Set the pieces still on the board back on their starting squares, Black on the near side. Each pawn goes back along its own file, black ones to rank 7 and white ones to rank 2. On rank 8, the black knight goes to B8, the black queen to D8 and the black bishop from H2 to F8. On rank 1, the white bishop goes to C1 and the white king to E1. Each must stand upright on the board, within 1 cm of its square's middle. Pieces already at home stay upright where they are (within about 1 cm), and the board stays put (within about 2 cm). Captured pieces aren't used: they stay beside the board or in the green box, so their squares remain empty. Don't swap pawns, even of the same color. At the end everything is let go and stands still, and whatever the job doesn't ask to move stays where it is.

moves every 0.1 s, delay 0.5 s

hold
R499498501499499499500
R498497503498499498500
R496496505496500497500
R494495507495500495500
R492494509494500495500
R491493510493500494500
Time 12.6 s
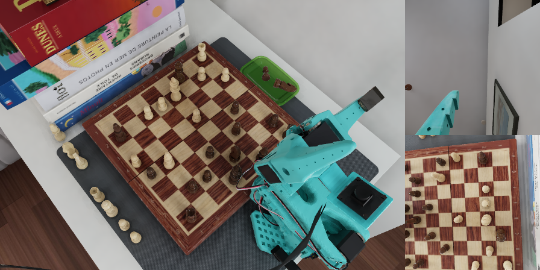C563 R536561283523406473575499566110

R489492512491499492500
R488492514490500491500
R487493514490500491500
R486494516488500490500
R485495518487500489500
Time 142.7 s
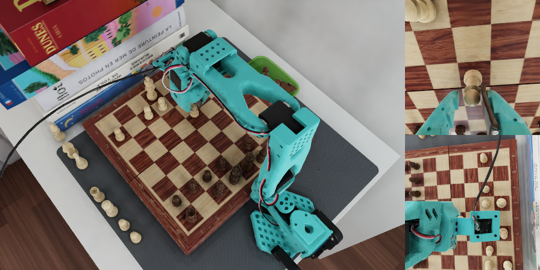C563 R500625327494600507579500562010

R502502501
R502502501
R502502501
R502502501
R502501501
R502502501
R502502501
R502502501
R502502501
R502502501
R502502501
R502501502
R502501501
R502502501
R502501501
R498500505500502500491
R493499508501503501491
R493500510501503501491
R493501510501503501491
R493501510
R493501510501502501491
R493501510
R493501510500503501491
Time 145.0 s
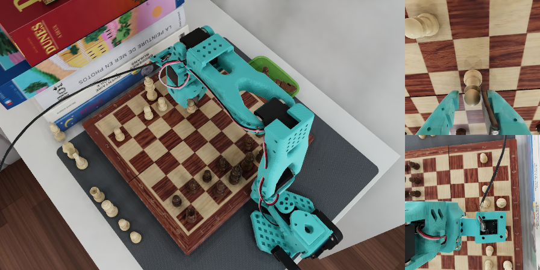C563 R499625329493599508579500561010

R494504509499504500491
R495506508498504499491
R497504505498503499491
R499505503498503499491
R500507502497503498491
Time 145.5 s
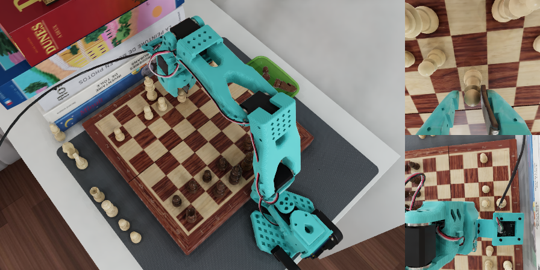C563 R495624335491599511581501559010

R500509501496503497491
R501509501497502498491
R501505501
R500501501501501501491
R500501501501501501514
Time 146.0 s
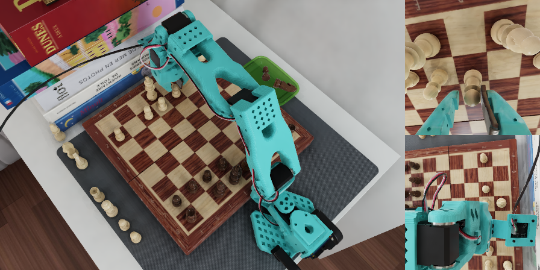C563 R492625337492599510583501556010

R501500501501501501507
R500500501500501500505
R500498502
R500499502
hold
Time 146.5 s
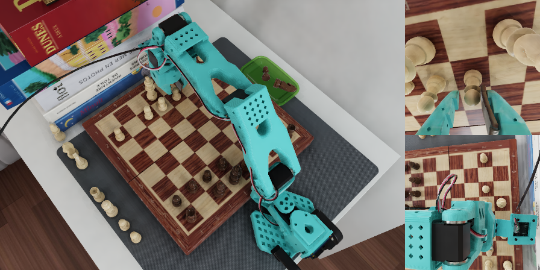C563 R492628337495600507584501555010

R499501498499500500500
R497500497499499499500
R496500496499498499500
R497501497
R498495498501499501500
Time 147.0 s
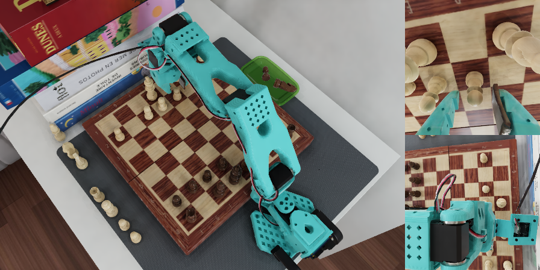C563 R492628338494599508584501555017

R498487500503500503500
R499488499503500502534
R500491498502500501534
R501496498500500500524
R500498498500500500507
R499499498
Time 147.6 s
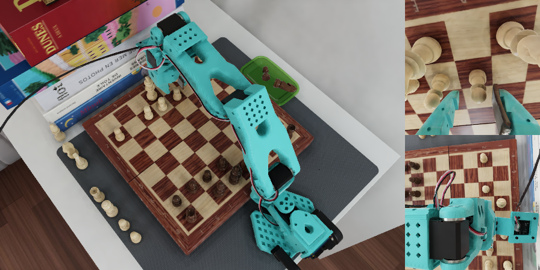C563 R492626337493599508583501556017

hold
hold
hold
hold
hold
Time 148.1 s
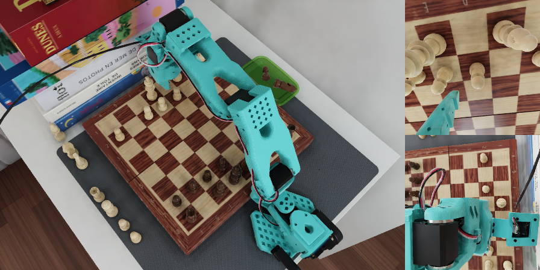C563 R492624337492599511583501556051

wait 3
R501499500
R502496500501500501500
R502492500502500502500
R503487500503500503500
R505483500505500504500
R507481499505501504500
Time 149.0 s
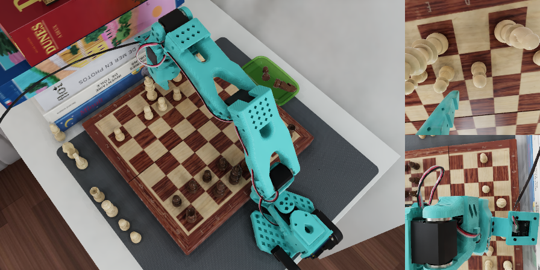C563 R491623337491599511583501556051

R509479499506501505500
R511478498507500505500
R513476497508501506500
R514476496509501506500
R514477494509501506500
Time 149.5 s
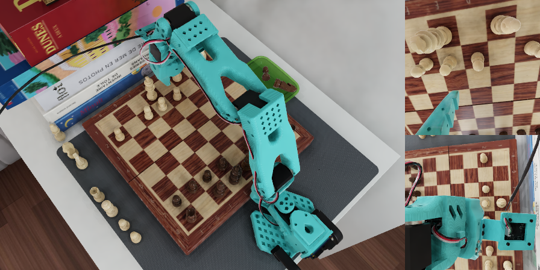C563 R492617336487598515583502556051

R516479493510501506500
R516481492510500506500
R516483491510501506500
R516484491510501506500
R515487491510501506500
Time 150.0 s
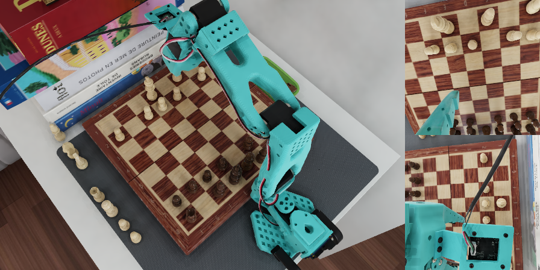C563 R497606332479594526583503555051

R514490491510501505500
R513491492510501505500
R512492493509501504500
R510495494508501503500
R509496495507501503500
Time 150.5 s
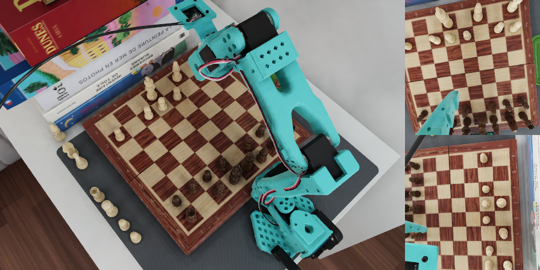C563 R505598326471587539584503555051

R507497497506501502500
R505497499505500502500
R504498500504500501500
R502498501503500501500
R501498503
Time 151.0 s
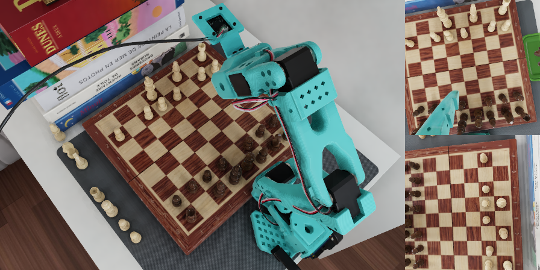C563 R510595320465579550584503554051

R501498503
R501499503
R501498503
R501499503
R501498502
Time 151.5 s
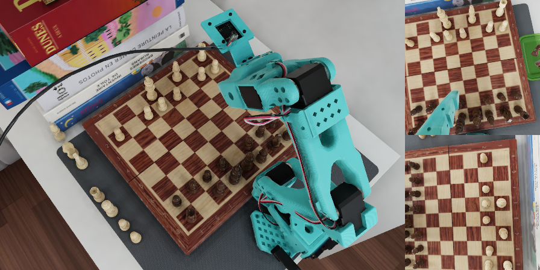C563 R512595319464577553584502555051

R501499502
R501498503
R502498503
R501498503
R501499502
R501499502
